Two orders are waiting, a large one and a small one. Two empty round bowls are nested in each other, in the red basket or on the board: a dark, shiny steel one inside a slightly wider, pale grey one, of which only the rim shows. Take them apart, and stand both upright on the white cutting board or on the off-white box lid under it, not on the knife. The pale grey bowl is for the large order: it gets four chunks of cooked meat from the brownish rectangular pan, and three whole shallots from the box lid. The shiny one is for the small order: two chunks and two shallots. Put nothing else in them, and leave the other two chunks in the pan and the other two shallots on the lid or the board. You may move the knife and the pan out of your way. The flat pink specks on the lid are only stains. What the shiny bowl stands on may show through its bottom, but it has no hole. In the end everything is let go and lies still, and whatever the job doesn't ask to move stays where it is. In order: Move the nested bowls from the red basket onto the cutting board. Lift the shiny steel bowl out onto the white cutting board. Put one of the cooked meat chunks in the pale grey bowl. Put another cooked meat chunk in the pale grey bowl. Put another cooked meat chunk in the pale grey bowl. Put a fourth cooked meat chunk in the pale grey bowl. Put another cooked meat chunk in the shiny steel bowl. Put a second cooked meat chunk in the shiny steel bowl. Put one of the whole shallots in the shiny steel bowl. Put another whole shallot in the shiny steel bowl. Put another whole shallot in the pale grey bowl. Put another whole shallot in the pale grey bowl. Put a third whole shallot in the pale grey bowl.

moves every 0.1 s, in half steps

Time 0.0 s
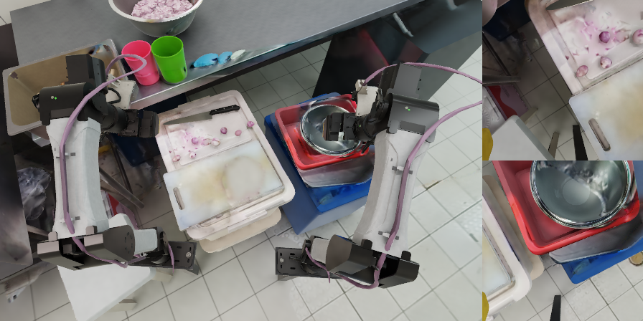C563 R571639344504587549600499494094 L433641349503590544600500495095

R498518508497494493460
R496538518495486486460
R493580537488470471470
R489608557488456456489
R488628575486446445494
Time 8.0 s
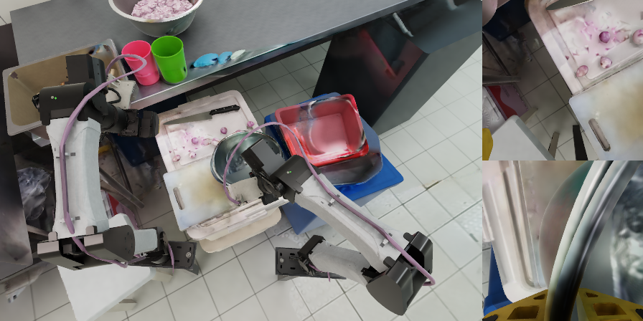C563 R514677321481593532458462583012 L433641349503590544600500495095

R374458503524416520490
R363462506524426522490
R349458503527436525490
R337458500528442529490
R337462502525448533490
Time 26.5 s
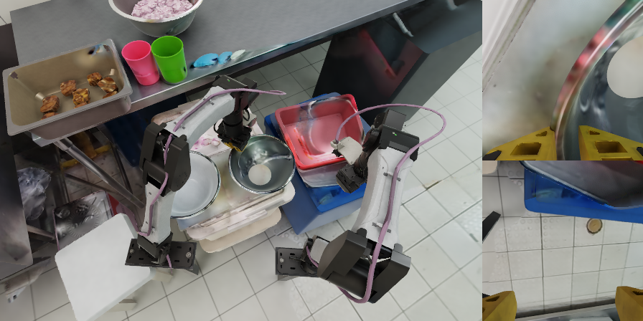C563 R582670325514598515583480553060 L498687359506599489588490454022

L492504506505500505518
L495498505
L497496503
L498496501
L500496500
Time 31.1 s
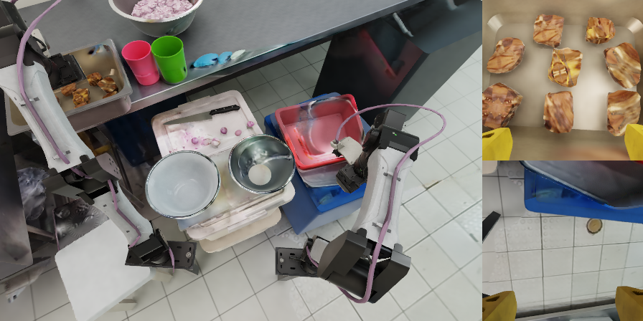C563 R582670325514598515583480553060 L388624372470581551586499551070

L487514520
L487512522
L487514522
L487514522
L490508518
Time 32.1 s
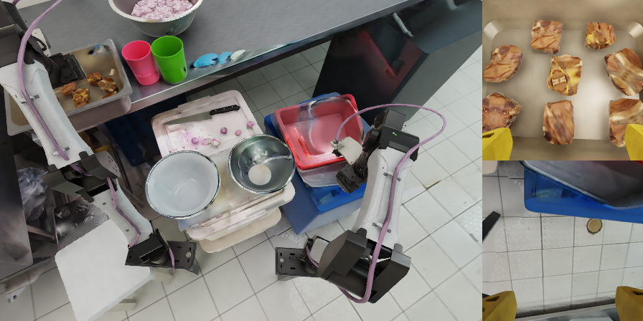C563 R582670325514598515583480553060 L386625375471580552587499550070

hold
hold
hold
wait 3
L496508501498508500500
L491520504496514499500
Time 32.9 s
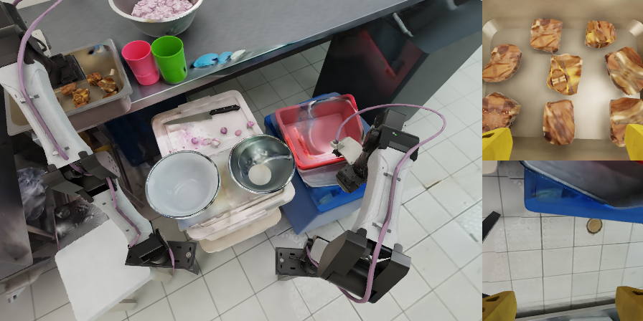C563 R582670325514598515583480553060 L386627375472581551587499549070

L476544513490532500500
L468562523485546501500
L465576560489542502500
L466592593493534503500
L481600590490522498500
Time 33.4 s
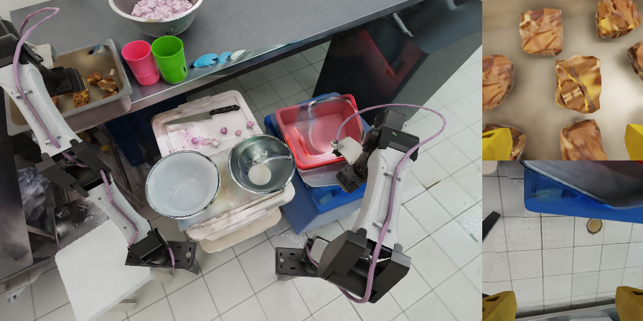C563 R582670325514598515583480553060 L377642381483587547594501533070

L491600574487514493500
L502584546488508491500
L504566528489506493500
L507542514497504497500
L507532512
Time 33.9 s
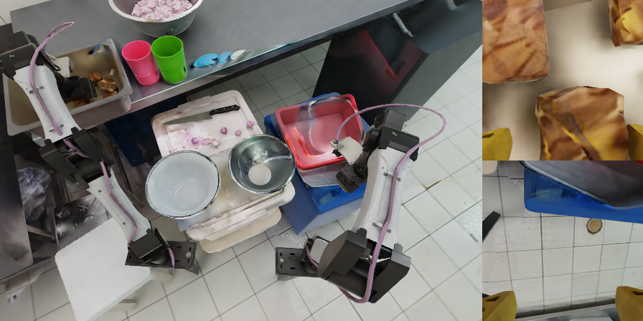C563 R582670325514598515583480553060 L376660388489591539596499529070

L508516510
L510486509506504501500
L511486505
L512488503
L512488503
L512488503
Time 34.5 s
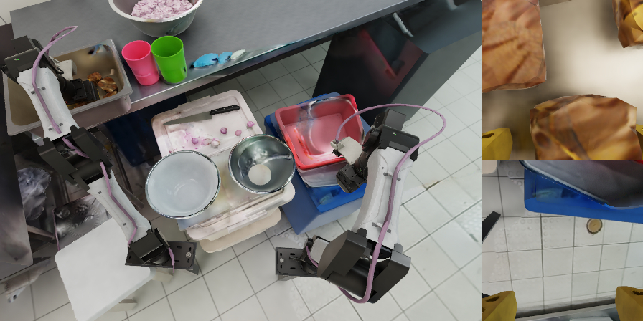C563 R582670325514598515583480553060 L375661389489591540596499529070

L512488503
L510492502
L506498499500500500460
L503502497500500500460
L501502496500498500460
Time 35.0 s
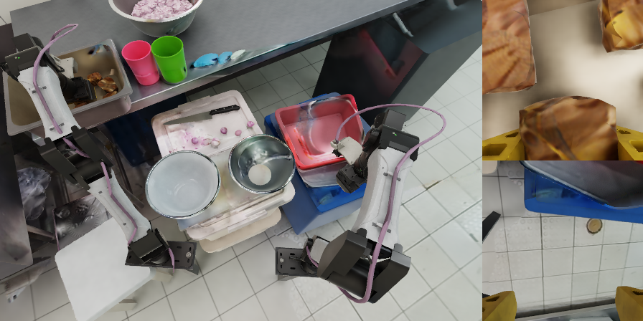C563 R582670325514598515583480553060 L377660390489591541596499527044

L501502496500498500460
L501502496498498500460
L501502496498498500460
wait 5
L502482492503498503490
L503464486507498504490
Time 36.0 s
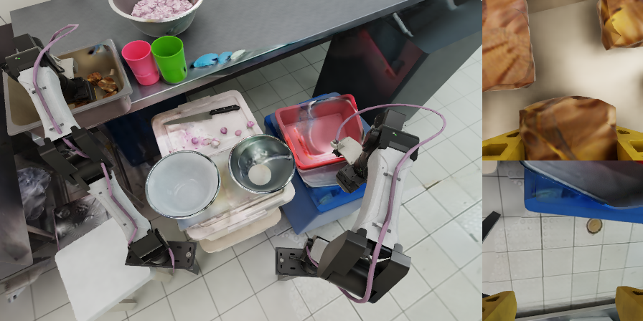C563 R582670325514598515583480553060 L377660389489591541596499528043

L506416473516498510490
L504368464529496517490
L507326454538494523490
L512308449543494527490
L534332434534496520490
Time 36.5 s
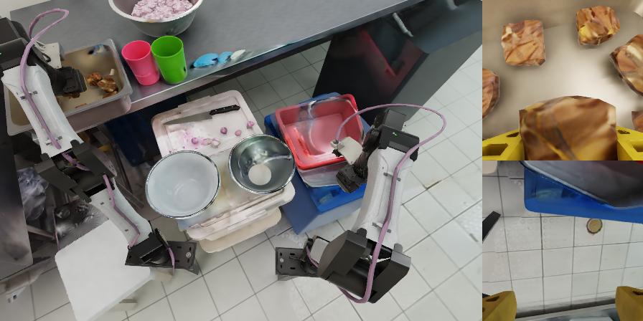C563 R582670325514598515583480553060 L382637381481582553596504528043

L555360423526500512490
L589418412508504502490
L614462410495508495490
L631514416485516492490
L631544424483522492490
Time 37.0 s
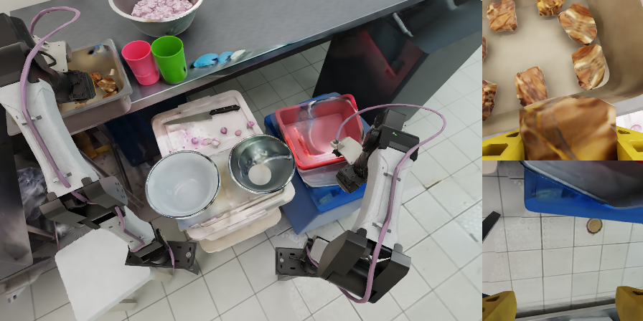C563 R582670325514598515583480553060 L404626362485583554598503521043

L618570436484528496490
L609576448490532500490
L604578461496534501490
L601576473501536504490
L602574479503536505490
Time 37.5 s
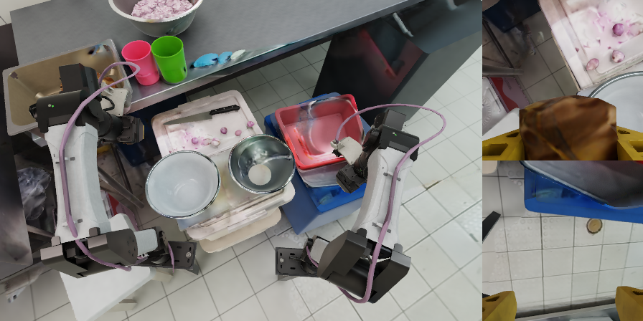C563 R582670325514598515583480553060 L431647345502591541600500496043

L601576481503534503490
L596582484500536500490
L592592485499536498490
L580606492502526499490
L573616497509518498490
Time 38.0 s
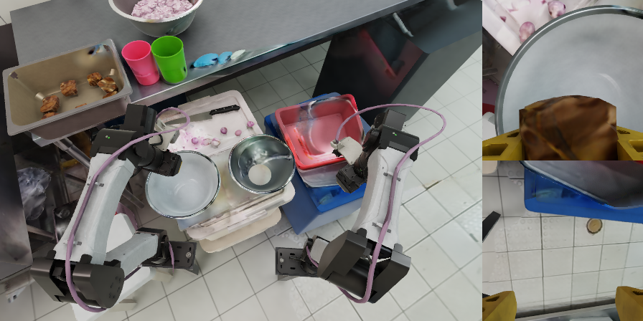C563 R582670325514598515583480553060 L451671334512595529595498468043

L557622510515510497490
L548622522519504496490
L537608535521502497490
L533592543522502495490
L527556550524500493490
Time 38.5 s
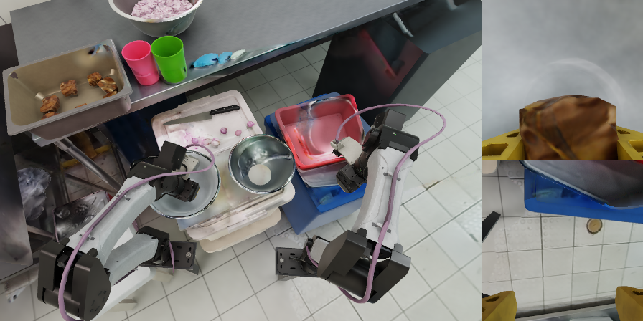C563 R582670325514598515583480553060 L458700328513596526592498461043

L523534551522500493490
L518508547520498494490
L513494542517498496490
L511490533513498497515
L506492526509498496515
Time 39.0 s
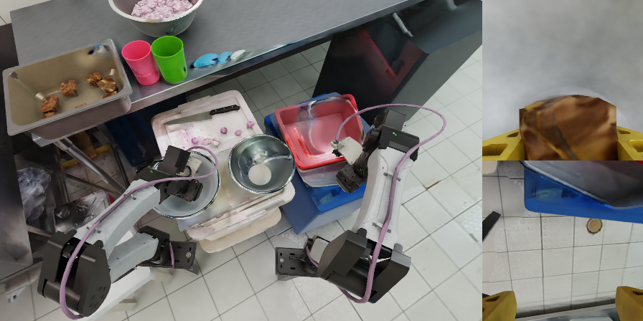C563 R582670325514598515583480553060 L460703332515594532592499460050

L505494522507498497514
L504496517506498499500
L503498513
L502498511
L501498506
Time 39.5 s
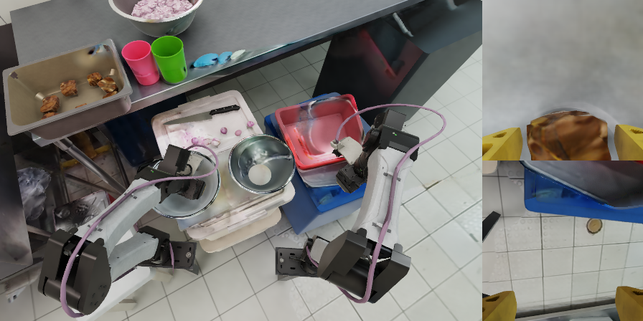C563 R582670325514598515583480553060 L461703334515593534592499461057

hold
hold
hold
L495476503500498500500
L493454504500496498500
L477402511500492498500
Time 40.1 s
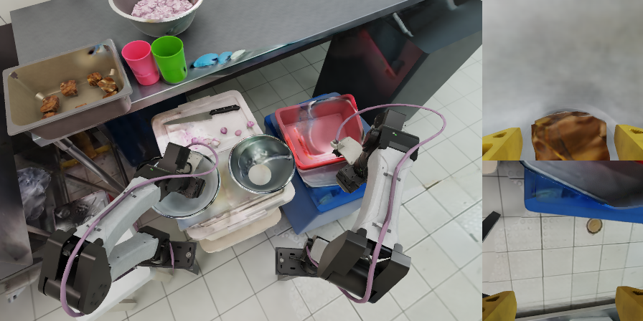C563 R582670325514598515583480553060 L461699335515592535592500462057

L462364512500488498500
L440344512500486500509
L427350503496486501509
L408370499493474503505
L401386501496462501500
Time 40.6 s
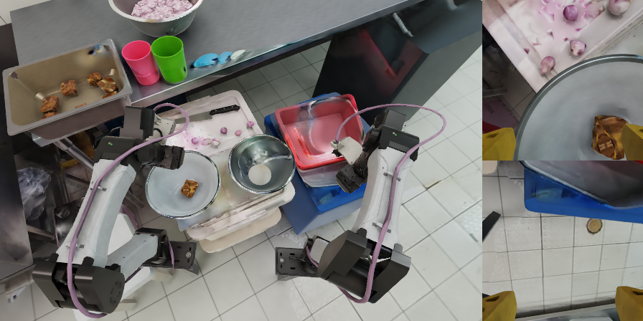C563 R582670325514598515583480553060 L446666345507588547598502482066

L391398507498458501500
L388400514500458500500
L384398522502460500500
L385396526504462499500
L386396529504462499500
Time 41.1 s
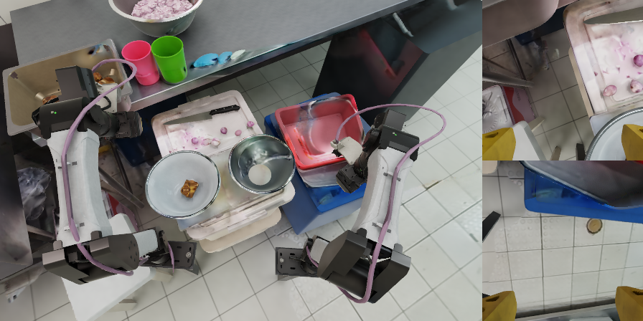C563 R582670325514598515583480553060 L419642352489585552599503517066

L388396531507462497500
L386412541505460497500
L382432546505456495500
L391474552497466493500
L399506554492476490500
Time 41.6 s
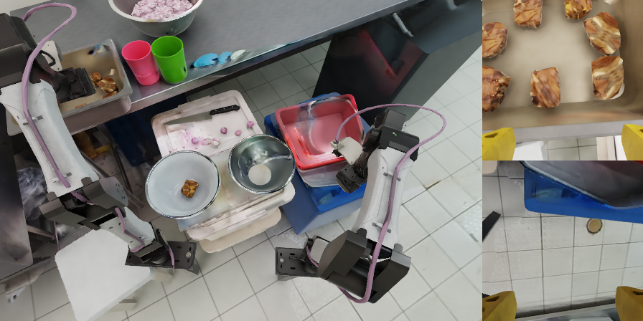C563 R582670325514598515583480553060 L394625366474580554591501542066

L429524539488486491500
L453528526490492491500
L485520503491498494500
L497506493
L500500490
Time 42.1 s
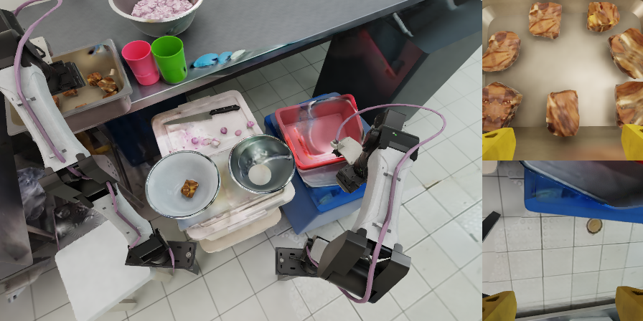C563 R582670325514598515583480553060 L386628371474583549589500546066

L498500491
L497502493
L497502495
L497502497
hold
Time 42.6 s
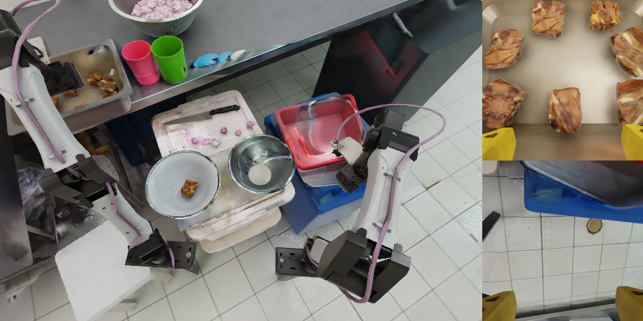C563 R582670325514598515583480553060 L386628370474584548588500547066

L500504500
L500504500
hold
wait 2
L492514515497500497500
L485528527493500496500
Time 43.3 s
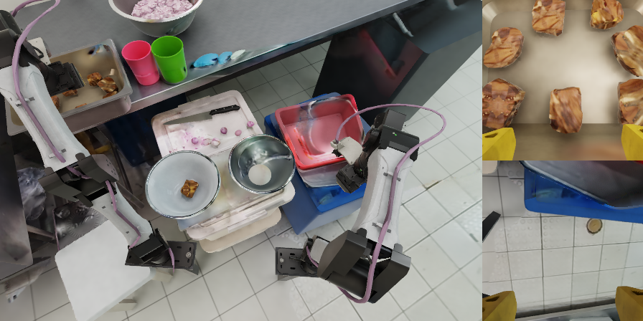C563 R582670325514598515583480553060 L385629371474584548588500547066

L471562553491502494500
L464594565488502491500
L473612551478502489500
L481612539474502488500
L494594515472502487500
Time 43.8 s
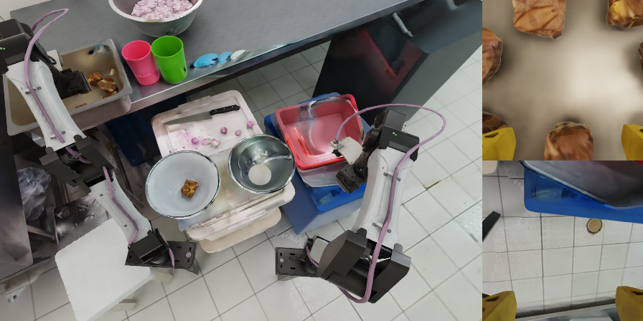C563 R582670325514598515583480553060 L380648380482591536588499547066

L503574497474502490500
L512552482480502491500
L516538477483502494500
L516534475485502494500
L513512478492500498500
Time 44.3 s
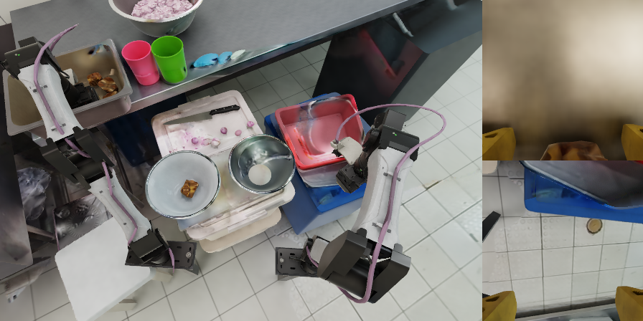C563 R582670325514598515583480553060 L381662378490597522589498546066

L510490484
L510488486
L509488490
L509488490
L509488490
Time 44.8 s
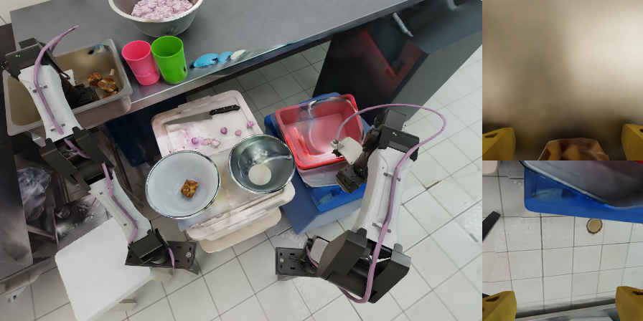C563 R582670325514598515583480553060 L381662377490597522589499546066

L509488490
L506488491
L504488493
L503490495500500502460
L503496497500500500460
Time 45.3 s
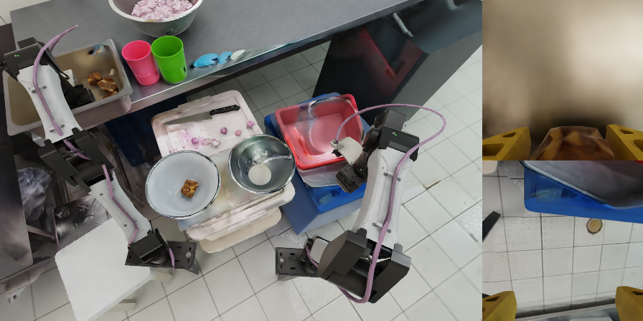C563 R582670325514598515583480553060 L382661376489597522588499547042

L502500499500500500460
L500500500500500500464
L500500500500500500464
L500500502500500500465
hold
L495482511507500504490
L491464520513500507490
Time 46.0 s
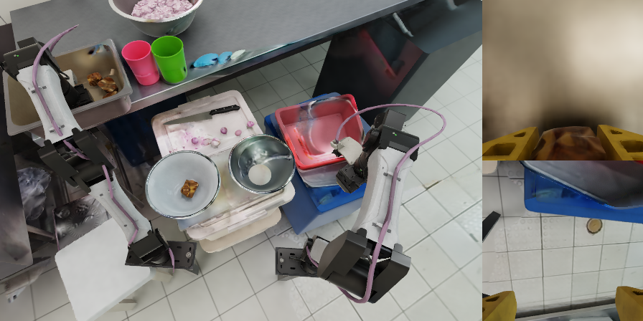C563 R582670325514598515583480553060 L382659376489597522588500547036

L486416532529502517490
L483382539540502524490
L491364531548502530490
L499354520554502531490
L536376488542506524490
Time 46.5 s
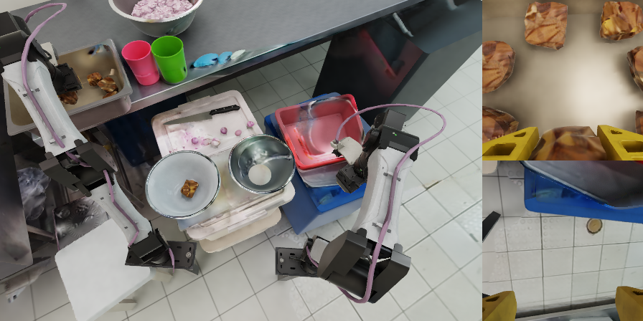C563 R582670325514598515583480553060 L381637378475585545589502546036

L563370468536512521490
L593410444520516511490
L611456430503520503490
L620520420485524494490
L617554421475526494490
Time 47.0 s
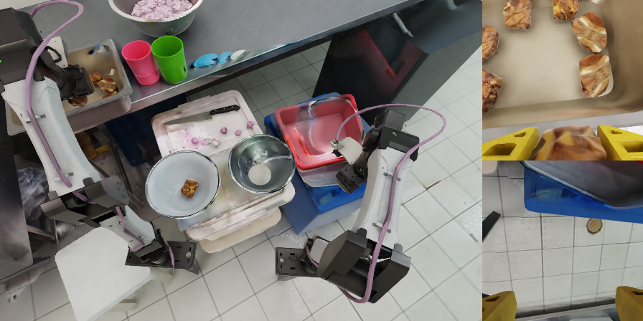C563 R582670325514598515583480553060 L403624363478582553594502535036

L608584425466534494490
L599598431464538498490
L592608433463540499490
L591612435463542499490
L591610437465542500490
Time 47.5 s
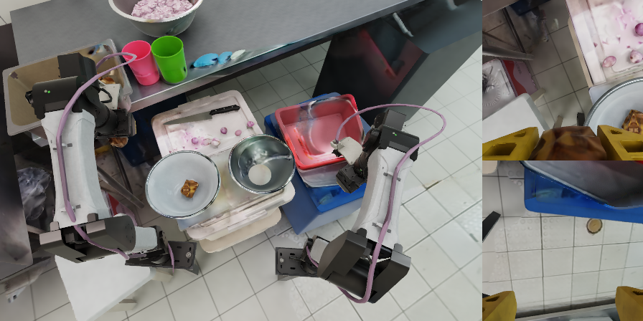C563 R582670325514598515583480553060 L426645345493594533599504509036

L589608437467540500490
L589610437465542500490
L589612439466542498490
L580618447466540498490
L577626453466538498490
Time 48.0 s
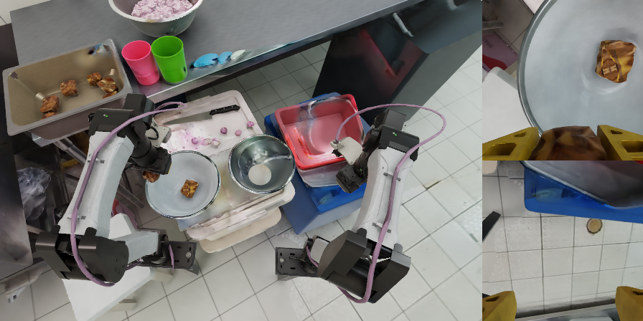C563 R582670325514598515583480553060 L444669330500600507597502477036

L567636462478528499490
L561642469488520499490
L545634482497512497490
L537616499503506497490
L527584515508502494490
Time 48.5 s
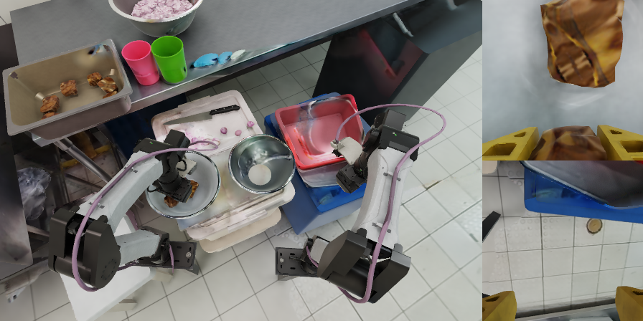C563 R582670325514598515583480553060 L453696321497600495592500461036

L524562520507500496490
L518536519505498495490
L514522511
L507514504499498498517
L504512499496498499517
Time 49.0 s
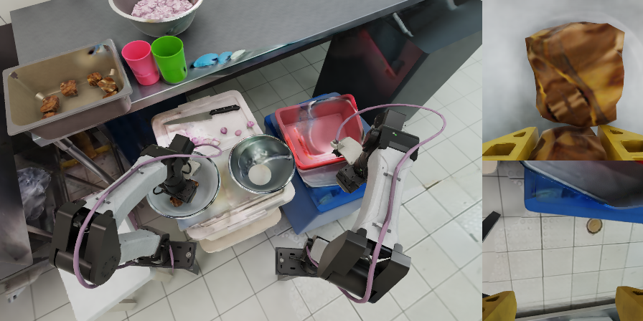C563 R582670325514598515583480553060 L455700323499600500592501460043

L505512497496498499516
L503512497
L501512494494498499500
L501508494
L501504496
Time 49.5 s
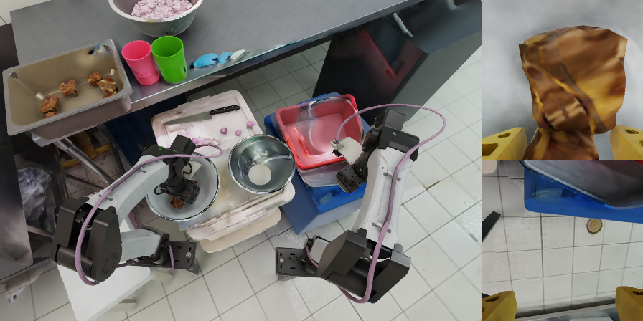C563 R582670325514598515583480553060 L455702323499600498592500461052

hold
hold
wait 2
L496480499500498500500
L491458502502496500500
L477408509506492499500
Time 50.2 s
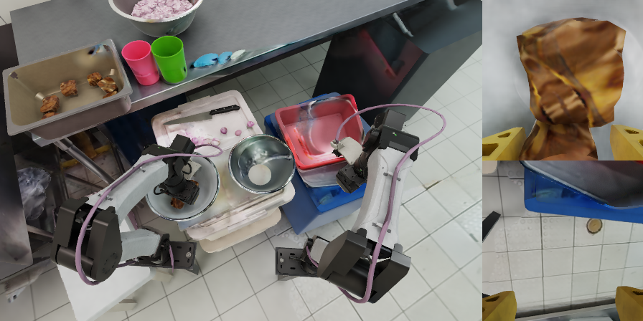C563 R582670325514598515583480553060 L455700323500600497592499462052

L465364518511488498500
L443340523513488499522
L426340515508492502522
L405358510513480507511
L394370512522470513500
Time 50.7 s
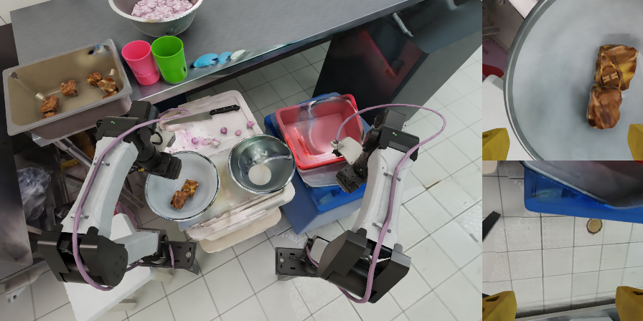C563 R582670325514598515583480553060 L442670332501599512598502480073

L382386519525466516500
L376388528529466517500
L369386539531468518500
L370390547529470517500
L373390552529472517500
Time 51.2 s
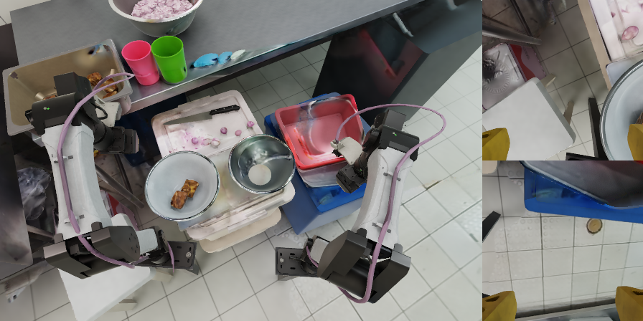C563 R582670325514598515583480553060 L416648340487595529599510511073

L374390552531472518500
L375388550531470518500
L375386550533468516500
L375398561533472516500
L375412569531476516500
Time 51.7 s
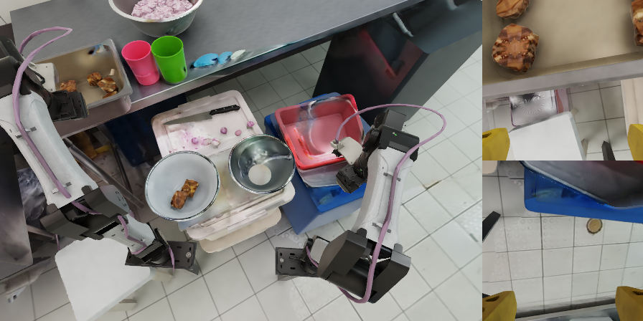C563 R582670325514598515583480553060 L389628351469585543592515536073

L375448585528488519500
L376474600525498522500
L395512596513504515500
L408522593508508510500
L436518571504508507500
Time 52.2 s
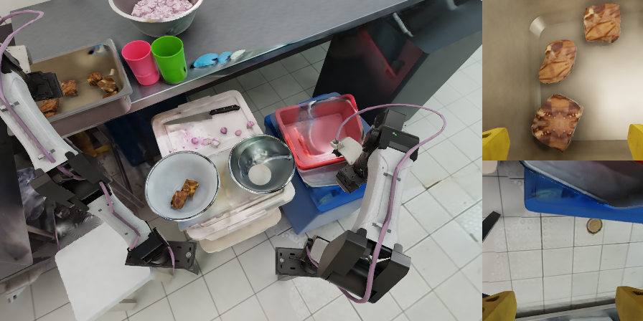C563 R582670325514598515583480553060 L368632369464581546590516541073

L458514546503508507500
L481496520503506507500
L490480508506506510500
L492474506506504510500
L493480504506504508500
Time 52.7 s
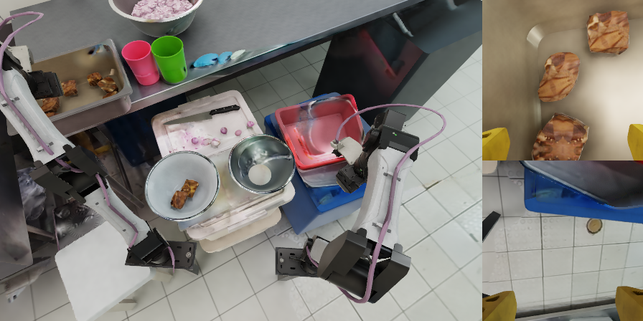C563 R582670325514598515583480553060 L365635372465582545590516540073

L493480504506504508500
L493482504504504507500
L493482504504502507500
L493482504504502507500
L495490503
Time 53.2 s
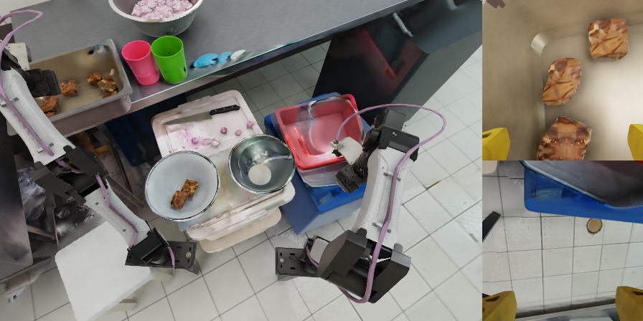C563 R582670325514598515583480553060 L365632372464580548591518538073

L495498503
hold
hold
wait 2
L489514510495498503500
L478524522490496508500
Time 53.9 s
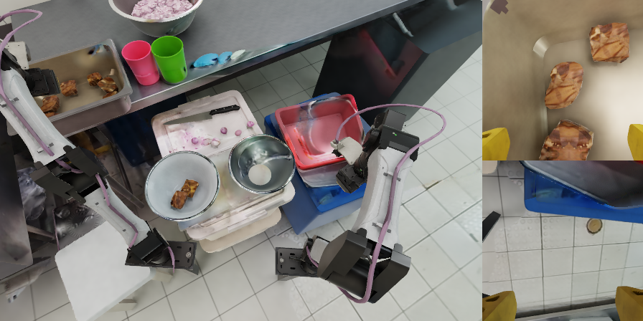C563 R582670325514598515583480553060 L364632373463579548590519538073

L460548540482492516500
L445568551478490524500
L457584541474494514500
L465584527476496505500
L474574512480496497500
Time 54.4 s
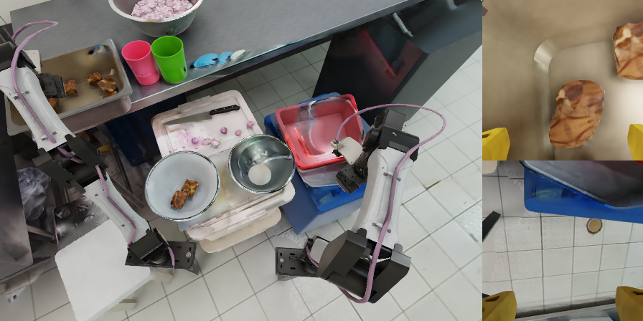C563 R582670325514598515583480553060 L356646381457583536588529537073

L486564505481498493500
L496550501490498491500
L502546499494498490500
L506540499500500484500
L505520503509498480500
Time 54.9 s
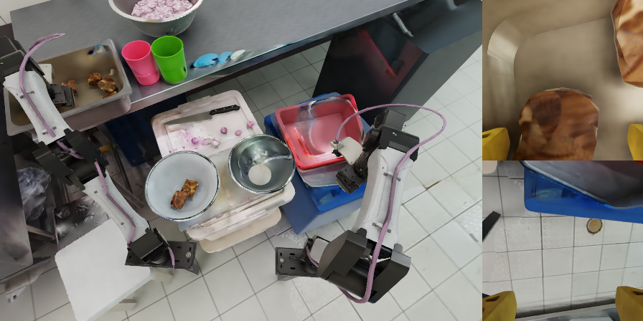C563 R582670325514598515583480553060 L356659382465588531591524535073

L503498505515496481500
L504504507513496478500
L506518501505496481500
L507524497499496485500
L506522493495496488500
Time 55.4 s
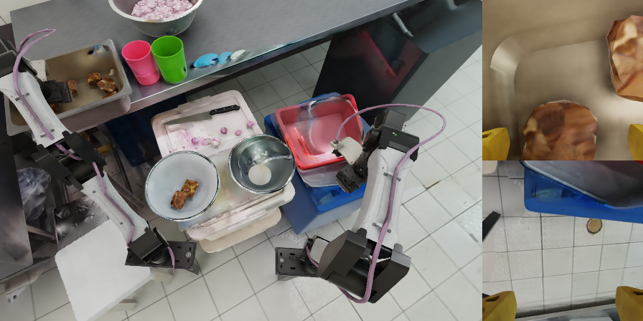C563 R582670325514598515583480553060 L355657384470587538592516536073

L506518491496494491500
L504516491496494491500
L504516491496496491500
L504508493497496495500
L501504494
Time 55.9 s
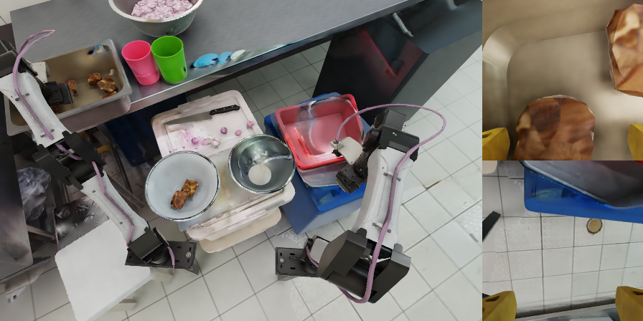C563 R582670325514598515583480553060 L356658383472589537592513537073

L500506498499498498460
L500506498498498500460
L500504500498500500460
L501504502498500500460
L501504502498502500462
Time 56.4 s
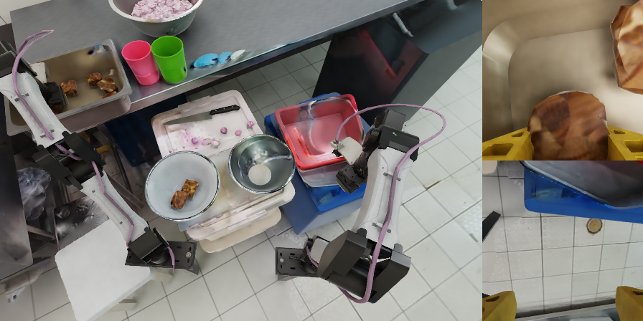C563 R582670325514598515583480553060 L356659383473589536591512538038

L502504500498502500462
L502504500500502500463
L502504500
L502504500
L502504499
